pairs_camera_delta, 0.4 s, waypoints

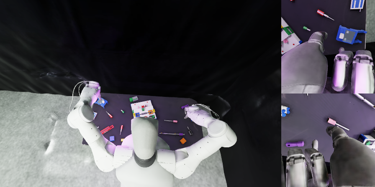R 430 210 1244, 2 69 73, -38 68 -63, 35, tips -40 -73 200, -38 -116 199, -18 -75 99, 1 -78 91, 19 -87 80. L -387 38 1225, -8 77 63, -44 -59 68, 49, tips -48 68 199, -48 128 200, -17 75 101, 3 76 93, 21 82 84. Camera 1324, 2 -53 -85

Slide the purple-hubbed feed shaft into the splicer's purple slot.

R: position x=-33 y=+154 z=+22 rotation rx=+9.5 ry=-5.7 rz=-6.4 grip=-1 | L: position x=+0 y=+0 z=+0 grip=+1 thumb thumb_x=+0 thumb_y=+0 thumb_z=+0
